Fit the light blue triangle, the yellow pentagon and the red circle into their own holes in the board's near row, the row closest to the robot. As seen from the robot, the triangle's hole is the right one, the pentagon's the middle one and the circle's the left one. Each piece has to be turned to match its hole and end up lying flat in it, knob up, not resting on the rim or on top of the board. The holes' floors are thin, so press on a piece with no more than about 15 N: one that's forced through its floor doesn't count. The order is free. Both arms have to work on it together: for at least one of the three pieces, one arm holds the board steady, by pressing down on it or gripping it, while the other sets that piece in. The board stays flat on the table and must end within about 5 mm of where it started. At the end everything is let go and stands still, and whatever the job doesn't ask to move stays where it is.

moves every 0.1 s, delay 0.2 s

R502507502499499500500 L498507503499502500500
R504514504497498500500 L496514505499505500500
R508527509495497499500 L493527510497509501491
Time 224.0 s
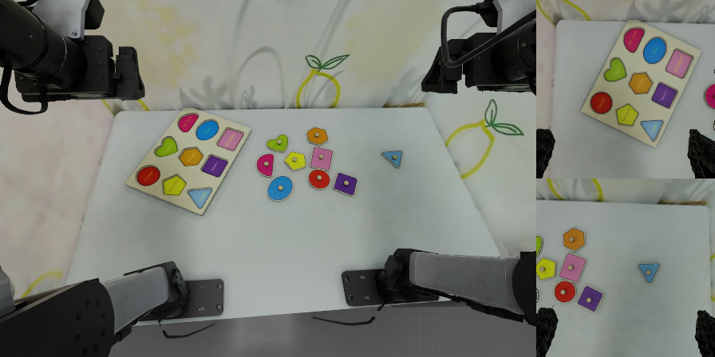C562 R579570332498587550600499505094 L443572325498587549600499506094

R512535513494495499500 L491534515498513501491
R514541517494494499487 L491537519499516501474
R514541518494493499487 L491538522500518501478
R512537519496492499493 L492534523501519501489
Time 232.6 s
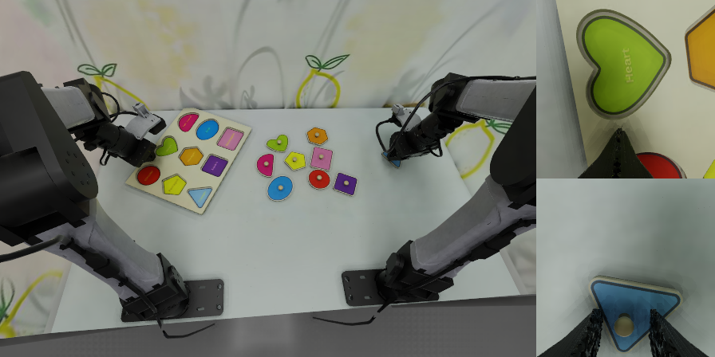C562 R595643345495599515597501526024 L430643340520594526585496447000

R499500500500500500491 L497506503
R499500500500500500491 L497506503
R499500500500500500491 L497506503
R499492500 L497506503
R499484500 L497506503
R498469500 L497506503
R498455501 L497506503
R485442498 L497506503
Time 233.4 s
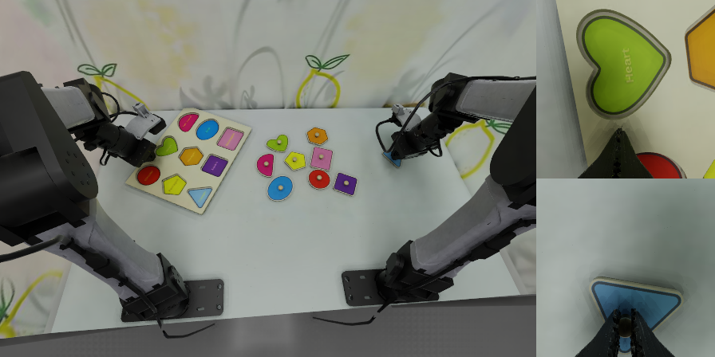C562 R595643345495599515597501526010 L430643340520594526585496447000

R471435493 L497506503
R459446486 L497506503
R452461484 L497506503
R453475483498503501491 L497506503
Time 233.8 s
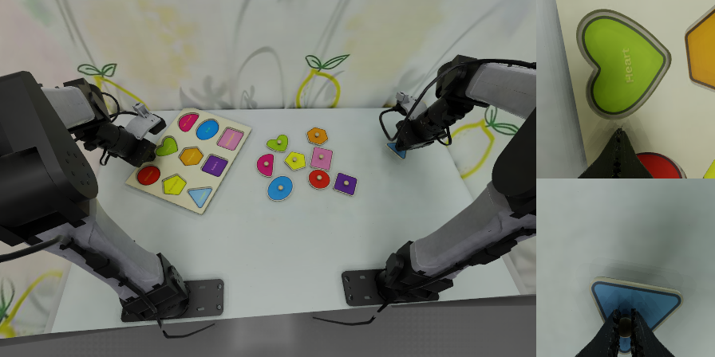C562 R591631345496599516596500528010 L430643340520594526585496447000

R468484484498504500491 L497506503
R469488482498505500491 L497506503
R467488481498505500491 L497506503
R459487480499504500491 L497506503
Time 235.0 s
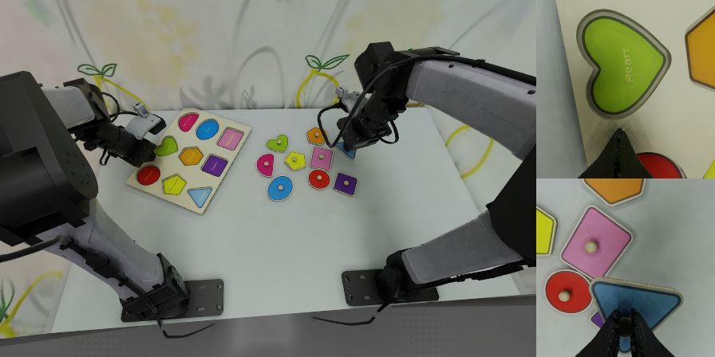C562 R554624338495599514595500532010 L430643340520594526585496447000

R471486485500505500491 L497506503
R473485488501506500491 L497506503
R471484490501506500491 L497506503
R462483490502505499491 L497506503
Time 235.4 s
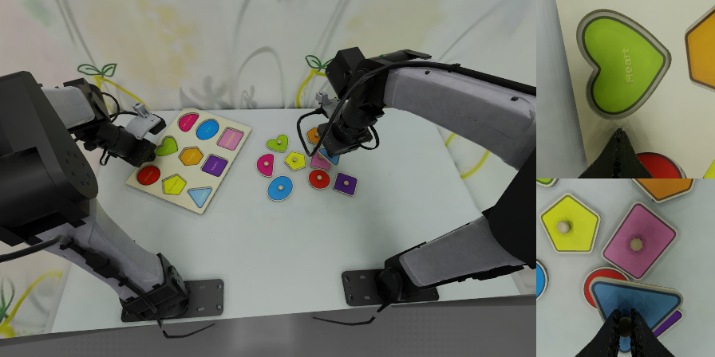C562 R543625334496599512595500532010 L430643340520594526585496447000

R469485493501504500491 L497506503
R471490493500505499491 L497506503
R470492491499506498491 L497506503
R462492490500505498491 L497506503
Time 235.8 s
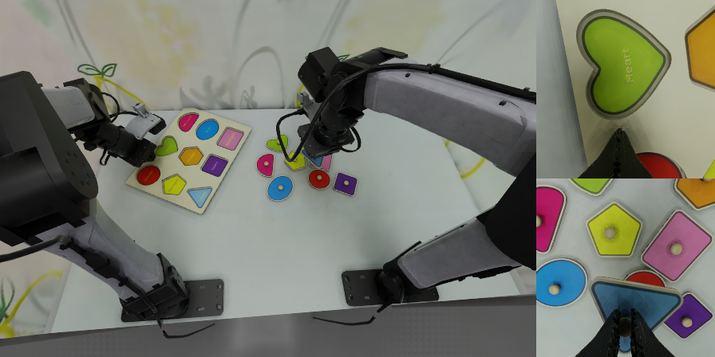C562 R532622331495599514595500532010 L430643340520594526585496447000

R470491491500504499491 L497506503
R472491492500505499491 L497506503
R471492491500505499491 L497506503
R463493491500505498491 L497506503
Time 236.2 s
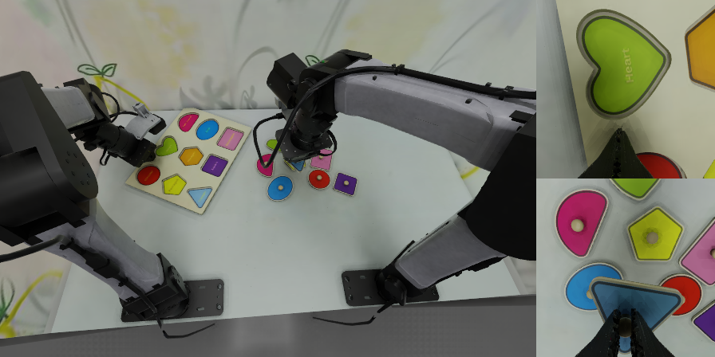C562 R520623328496599512595500532010 L430643340520594526585496447000

R470493491500504499491 L497506503
R471493491500504498491 L497506503
R471493491500505498491 L497506503
R463493491501505498491 L497506503
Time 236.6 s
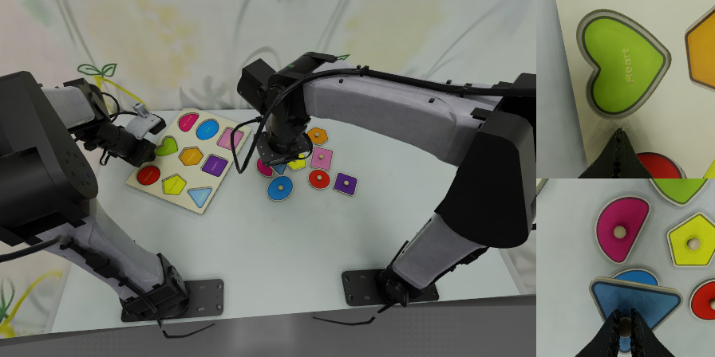C562 R509624326496599512595500532010 L430643340520594526585496447000

R472494490501503498491 L497506503
R474494489500504498491 L497506503
R473494490500504498491 L497506503
R463494490500504498491 L497506503
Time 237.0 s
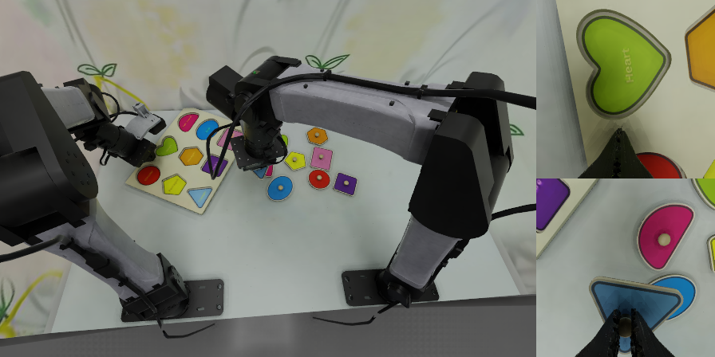C562 R498624324497599512595500532010 L430643340520594526585496447000

R472494490500503498491 L497506503
R474495488500503497491 L497506503
R474495488500504497491 L497506503
R465495489500504497491 L497506503
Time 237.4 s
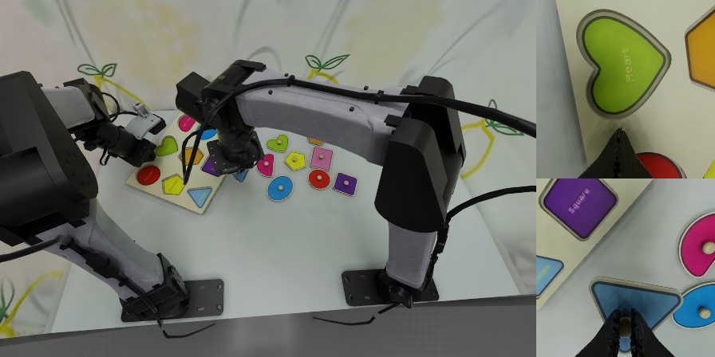C562 R487625322496599512595500532010 L430643340520594526585496447000

R475496489500503497491 L497506503
R477498487499503496491 L497506503
R478499487499504495491 L497506503
R475498490500504496491 L497506503
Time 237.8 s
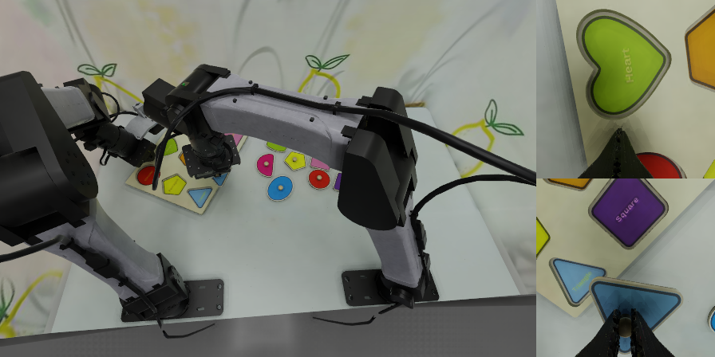C562 R475626319496599512595500532010 L430643340520594526585496447000

R478507487500503496491 L497506503
R488512487500503495491 L497506503
R492513490500503496491 L497506503
R496507494500503497491 L497506503
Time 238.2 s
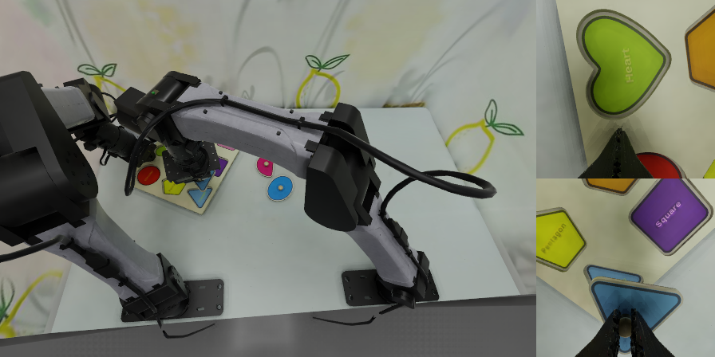C562 R465628317496599511595500531010 L430643340520594526585496447000

R497505496501503498491 L497506503
R497504498502502499491 L497506503
R497505498 L497506503
R497508498 L497506503
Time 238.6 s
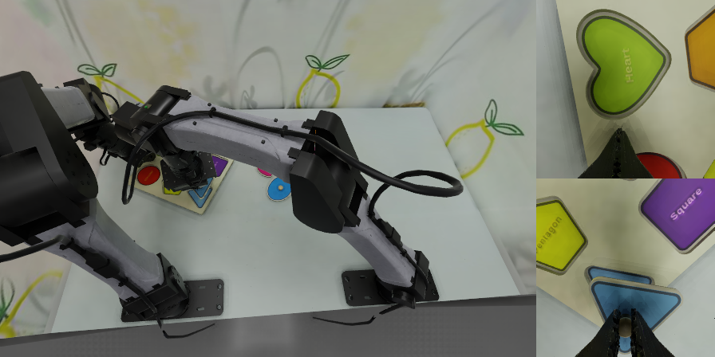C562 R464633316499600510595498530010 L430643340520594526585496447000

R498510497 L497506503
R499512497 L497506503
R500513497 L497506503
R500513498 L497506503
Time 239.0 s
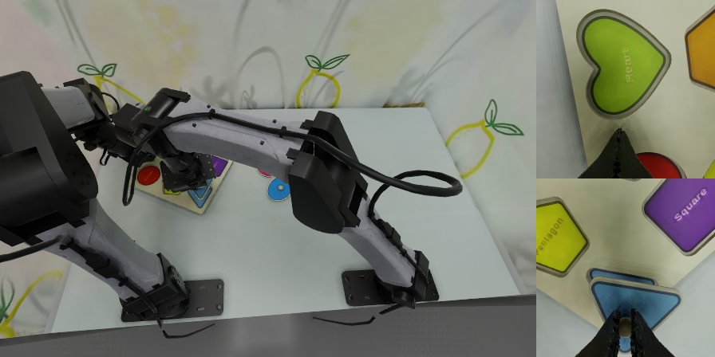C562 R463634316499599510595498530010 L430643340520594526585496447000

R500511498 L497506503
R499506498 L497506503
R499504498 L497506503
R500504497 L497506503
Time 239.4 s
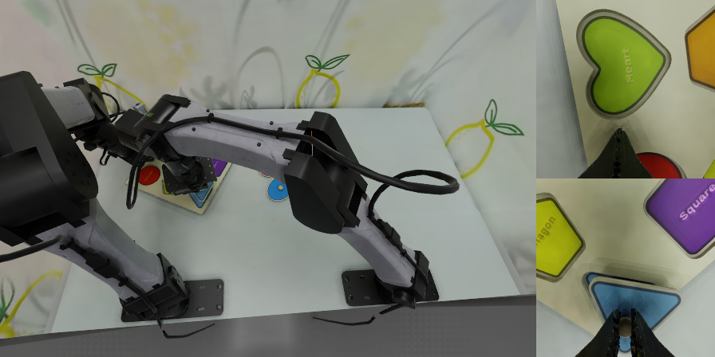C562 R463636315499599510595498530010 L430643340520594526585496447000

R501504497501502498491 L497506503
R501504497501502498491 L497506503
R501504497501502498491 L497506503
R501504497 L497506503
R501504497 L497506503
R502504497 L497506503
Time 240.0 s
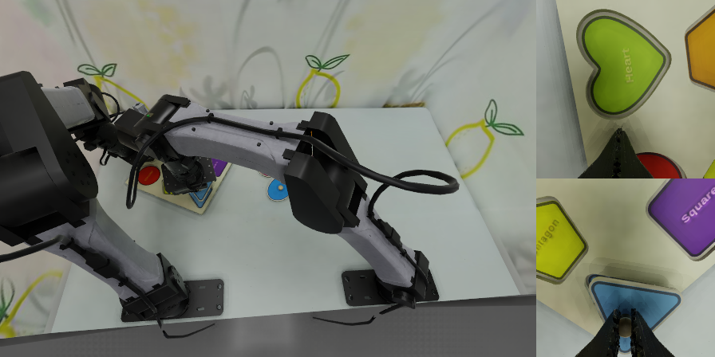C562 R463636316498599510595499530010 L430643340520594526585496447000

R502503498 L497506503
R502502500 L497506503
L497506503
L497506503
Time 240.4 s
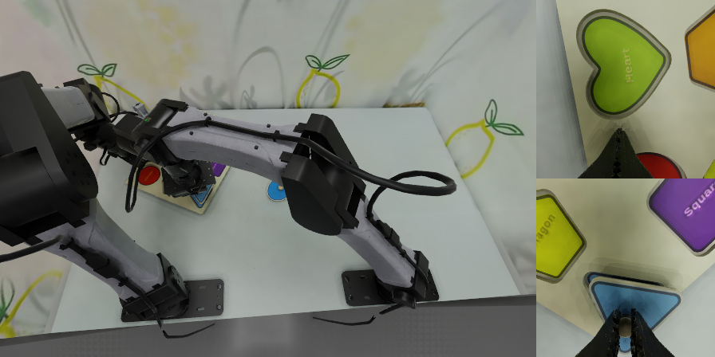C562 R463637315500599511596497529010 L430643340520594526585496447000

R500501500 L497506503
R499502498 L497506503
R499503497501501500491 L497506503
R498504496 L497506503
R498504496502502500491 L497506503
R497502497502502501491 L497506503
R498501499 L497506503
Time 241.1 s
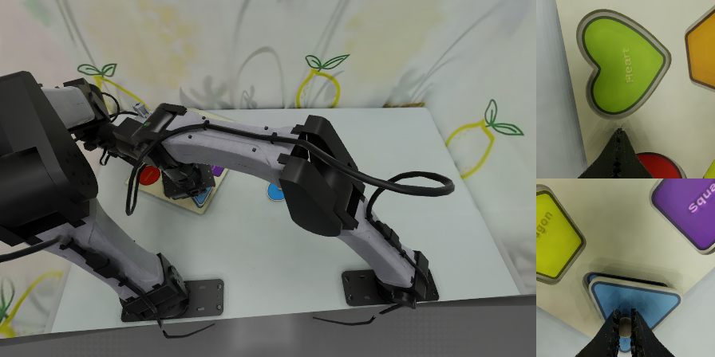C562 R463639314500599512596496528010 L430643340520594526585496447000

L497506503
R499497501 L497506503
R499497501 L497506503
R500497501 L497506503
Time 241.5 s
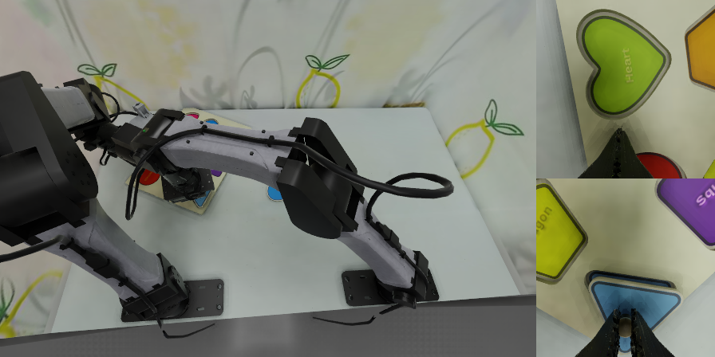C562 R462640313500599513596496527010 L430643340520594526585496447000

R500497501 L497506503
R500497501 L497506503
R500496500 L497506503
R500496500 L497506503
R500497500 L497506503
R500497501 L497506503
R500497501 L497506503
R500496500 L497506503
R500499500 L497506503
R500503500 L497506503
R501504500 L497506503
R500502501 L497506503
R499501501 L497506503
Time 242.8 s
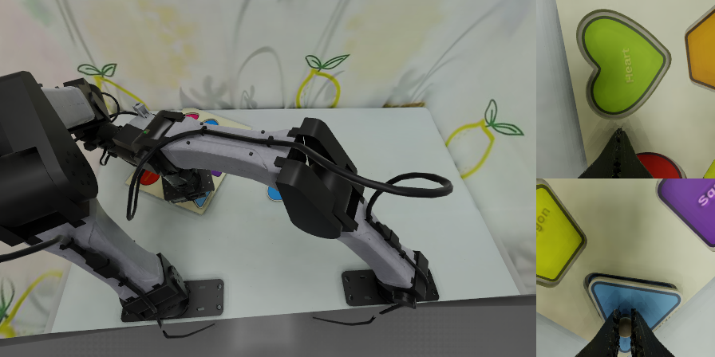C562 R462641313500599513596496526010 L430643340520594526585496447000

R499502501 L497506503
R499503501 L497506503
R499503501 L497506503
R499503501 L497506503
R499503501 L497506503
R499503501 L497506503
R499503501 L497506503
R499503501 L497506503
R499503501 L497506503
R499503501 L497506503
R499502501 L497506503
R499503501 L497506503
R499502501 L497506503
R499502501 L497506503
R499503501 L497506503
R497501501 L497506503
R496500502500501502491 L497506503
R495500502 L497506503
R495501502 L497506503
R495502502 L497506503
R495503502 L497506503
R496503502 L497506503
R495503502 L497506503
R495503502 L497506503
R496503502 L497506503
R495503502 L497506503
R496503502 L497506503
R496503502 L497506503
R496503502 L497506503
R496503502 L497506503
R496503502 L497506503
R496503502 L497506503
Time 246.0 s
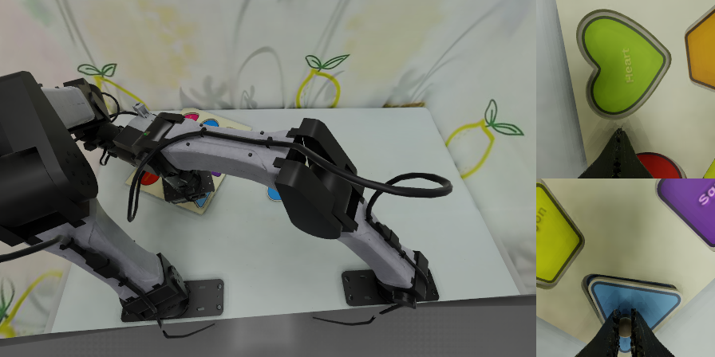C562 R462641313500599514596496526010 L430643340521594526585496447000

R496503502 L497506503
R496503502 L497506503
R496503501 L497506503
R496503501 L497506503
R496503501 L497506503
R496503501 L497506503
R496503502 L497506503
R497503501 L497506503
R496502502 L497506503
R495501502 L497506503
R495501502 L497506503
R495502502 L497506503
R495503502 L497506503
R496503501 L497506503
R496503501 L497506503
R496503502 L497506503
R496503502 L497506503
R496503501 L497506503
R496503501 L497506503
R496503501 L497506503
R496503501 L497506503
R496503501 L497506503
R496503502 L497506503
R496503502 L497506503
R496503501 L497506503
R496503501 L497506503
R496503501 L497506503
R496501501 L497506503
R496498501 L497506503
R496498501 L497506503
R496498501 L497506503
R496500501 L497506503
R497501501 L497506503
R498500500 L497506503
R500501499 L497506503
L497506503
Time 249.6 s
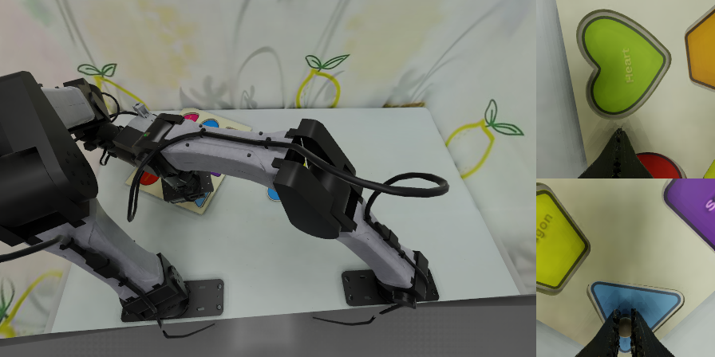C562 R461642314499599514597497526010 L430643340520594526585496447000

L497506502
R501501498 L497506501
R502501498 L498506501
R502501498 L498506500
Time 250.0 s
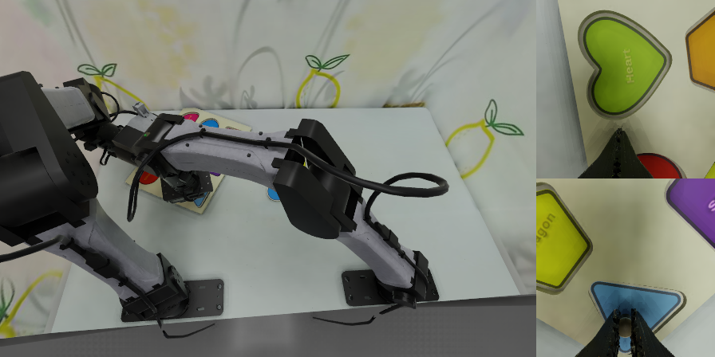C562 R461642314498599515597498526010 L429643341520594528585497447000

R502501498 L498506501
R502501498 L498506500
R502501498 L498506500
R502501498 L498506500
R502501498 L498506500
R502501498 L498506500
R502501498 L498506500
R502501498 L498506500
R502501498499500499525 L498506500
R502501498499500499525 L498506500
R502501498499500499519 L498506500
R500500498 L498506500
R500500498 L498506499
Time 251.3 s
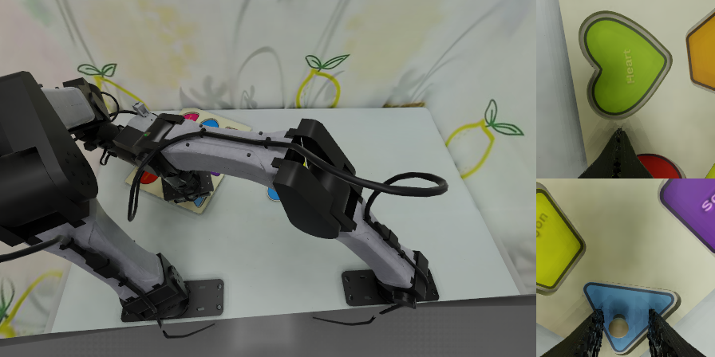C562 R461642314499599515597497526032 L429642341520594528585498447000

R500500498 L498506499
R500493498 L498506499
R500485498 L498506499
R500470498 L498506499
R500471499 L498506499
R501473499 L498506499
R505481498 L497506499
R505483498 L497506499
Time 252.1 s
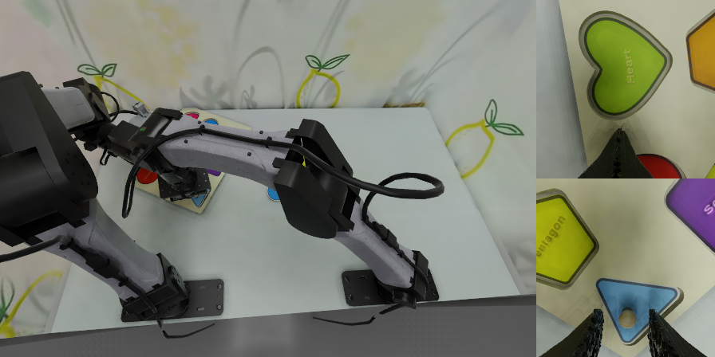C562 R460639314498599514597498526033 L429643341520594528585498447000

R504483499 L498506499
R503483500 L498506500
R502483500 L498506500
R502483500 L498506499
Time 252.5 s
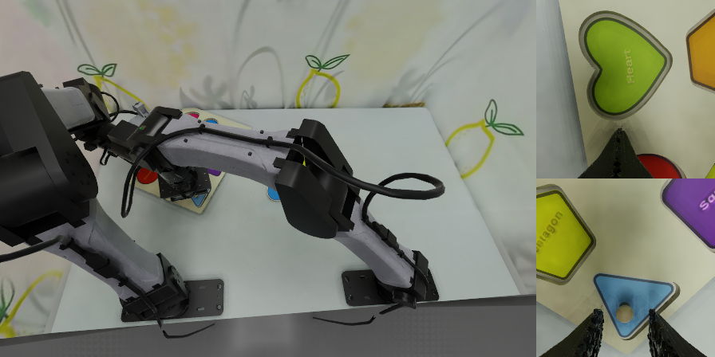C562 R460639314499599513597497526033 L429643341520594528585498447000

R502483500 L498506499
R502483500 L498506499
R502483500 L498506499
R502483500 L498506499
R502483500 L497506499
R505477499 L497506499
R507471499 L498506499
R514463498 L498506500
R519453498 L498506500
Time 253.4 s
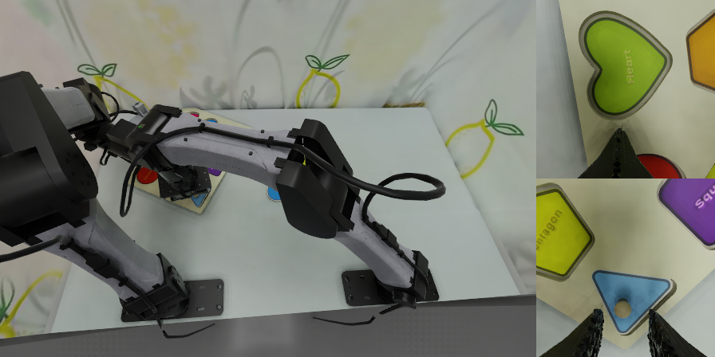C562 R461638313500599513597497526033 L429643341520594528585498447000

R528446498502501503500 L498500499
R538443498503503503500 L498494499
R540452499503503502500 L497491499
R544463501504505502500 L498481500
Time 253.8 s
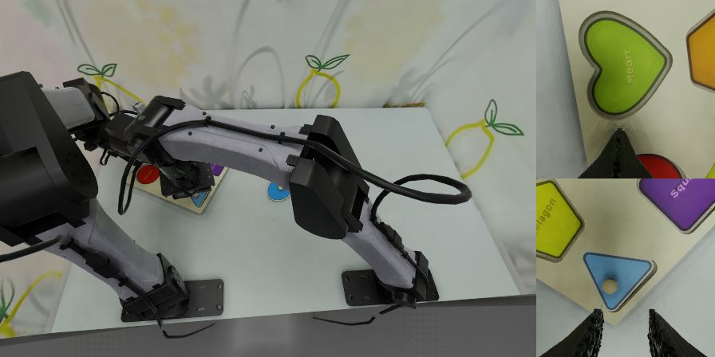C562 R465631312501599512597496526033 L429643341520594528585498447000

R547473502505506501500 L498471500
R548478503505507502500 L498463501
R543476507508508505500 L505454503500498503500
R541475510510508506500 L513448504500497504500
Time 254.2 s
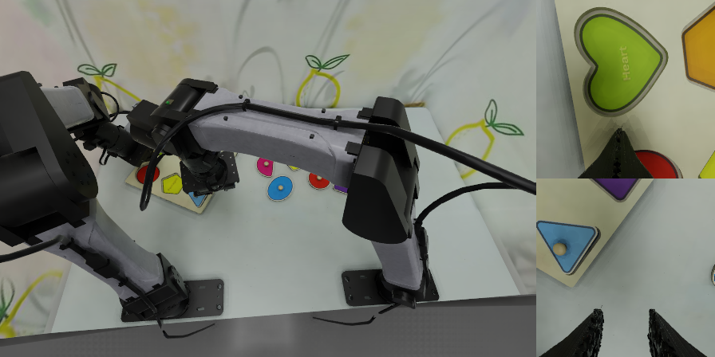C562 R480624309504599511597493522033 L430642340521594526585496448000

R540477511510508506500 L520446503500496504500
R541478511510508505500 L531453503500495504514
R542480511511508505500 L536464501500493503507
R543481510511508504500 L540472500499491503500
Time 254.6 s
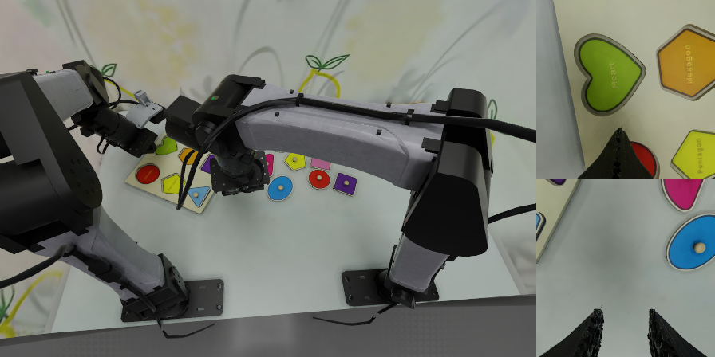C562 R493620308504599512599494515033 L434633342519595524585496448001

R544481510511508504500 L541477499499490503500
R544481511511508504500 L541482497498489503505
R545483510510508503500 L540484496498489503505
R546484509510508503500 L539484497499489503508
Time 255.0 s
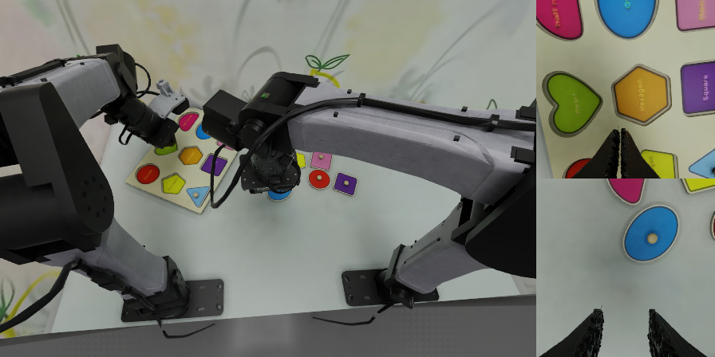C562 R507617308504599515600494508033 L448629343517596523586496450005

R547484508510507502500 L539483498500489504506
R547485507510507501500 L538482499500489504500
R548485507510506501500 L539481500501488503506
R550487505509505500500 L538480501501488503505
